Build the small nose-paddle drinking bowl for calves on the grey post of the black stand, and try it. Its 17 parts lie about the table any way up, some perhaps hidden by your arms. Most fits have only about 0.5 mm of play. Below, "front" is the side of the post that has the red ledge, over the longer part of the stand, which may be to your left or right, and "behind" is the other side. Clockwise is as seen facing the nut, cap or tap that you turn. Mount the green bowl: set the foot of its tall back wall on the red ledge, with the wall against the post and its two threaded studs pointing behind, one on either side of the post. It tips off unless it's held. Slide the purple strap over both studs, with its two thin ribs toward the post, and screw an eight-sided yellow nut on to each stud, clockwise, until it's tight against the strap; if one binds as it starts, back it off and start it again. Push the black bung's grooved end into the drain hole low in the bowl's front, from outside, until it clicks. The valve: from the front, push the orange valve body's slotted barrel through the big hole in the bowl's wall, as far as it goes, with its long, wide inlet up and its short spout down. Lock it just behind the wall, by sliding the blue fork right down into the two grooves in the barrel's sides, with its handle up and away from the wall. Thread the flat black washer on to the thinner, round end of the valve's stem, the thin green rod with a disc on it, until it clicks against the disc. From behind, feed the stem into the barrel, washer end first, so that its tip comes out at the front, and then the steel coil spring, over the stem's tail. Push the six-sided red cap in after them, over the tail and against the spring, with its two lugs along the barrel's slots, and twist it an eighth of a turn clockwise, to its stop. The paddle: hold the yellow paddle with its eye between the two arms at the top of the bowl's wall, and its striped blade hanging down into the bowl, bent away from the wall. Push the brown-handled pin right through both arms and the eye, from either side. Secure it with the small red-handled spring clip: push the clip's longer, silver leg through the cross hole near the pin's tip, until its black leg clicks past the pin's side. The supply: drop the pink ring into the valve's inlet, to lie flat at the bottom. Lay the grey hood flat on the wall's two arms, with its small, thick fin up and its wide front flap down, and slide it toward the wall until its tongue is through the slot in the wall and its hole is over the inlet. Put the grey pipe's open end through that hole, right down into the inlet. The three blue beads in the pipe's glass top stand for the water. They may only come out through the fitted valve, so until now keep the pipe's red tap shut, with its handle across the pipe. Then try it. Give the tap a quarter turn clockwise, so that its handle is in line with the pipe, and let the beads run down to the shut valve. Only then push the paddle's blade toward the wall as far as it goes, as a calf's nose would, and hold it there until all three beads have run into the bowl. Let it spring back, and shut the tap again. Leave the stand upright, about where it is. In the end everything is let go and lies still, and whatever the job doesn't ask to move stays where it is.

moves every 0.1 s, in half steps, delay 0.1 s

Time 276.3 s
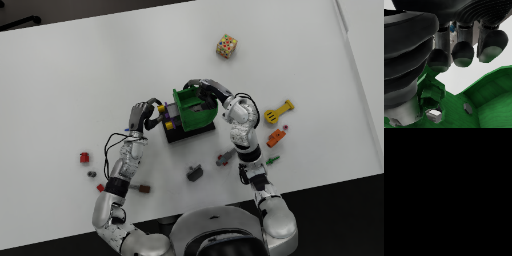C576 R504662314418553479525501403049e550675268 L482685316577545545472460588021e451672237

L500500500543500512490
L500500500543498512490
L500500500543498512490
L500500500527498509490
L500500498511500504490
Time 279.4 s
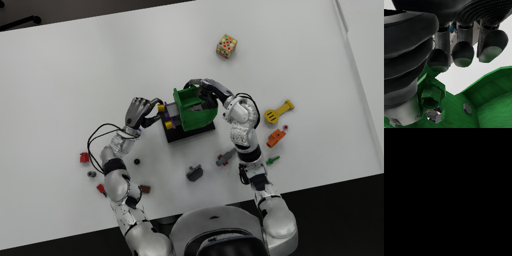C576 R504662314417552479524500403049e550675268 L482684316580548536506434574021e461668252

R497502495 L519482495505512497490e514494513
R497502495 L519482495505510497490
R497502495 L519482495505510497490
R495502495 L517482497505508495490
R495502495 L513484496505508497490
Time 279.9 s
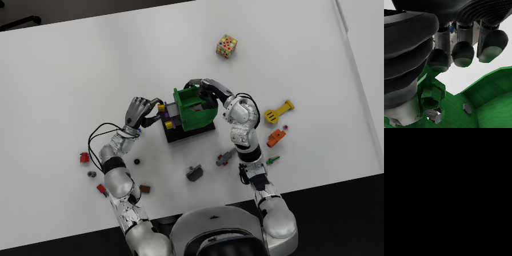C576 R504662314417553479524500403049e550675268 L482684316580549535508434575021e462667253

R495502495 L513482496505508497490
R495502495 L513482496505508497490
R495502495 L513484496505506497490
R495502495 L513484496505506495490
R495502495 L513484496505506495490
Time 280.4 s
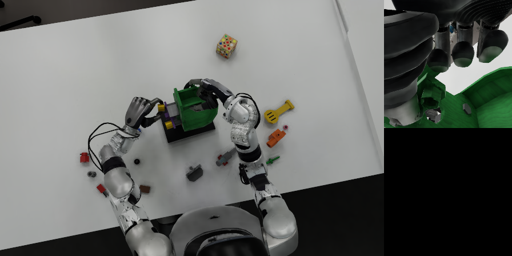C576 R504662314417553479524500403049e550675268 L482684316580549535508434575021e462667253

R495502495 L513484496505508495490
R495502495 L513484496505508495490
R495502495 L513484496505506495490
R495502495 L511482496505506495490
R495502495 L511484498507504495490
R495502495 L511484496507502495490
R495502495 L511486496507498493490
R495502495 L515488497506496491490
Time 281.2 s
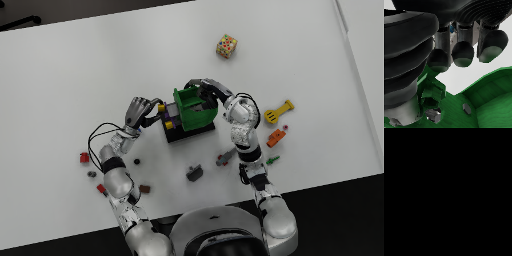C576 R504662314418553479525500403049e550675268 L482684316580549535508434574021e461667253

R494502497 L519488497504496491490
R494502497 L508488499504492489490
R494502497 L513490498504494489490
R494500497 L511490498504494489490
R494502497 L511492498504494489490
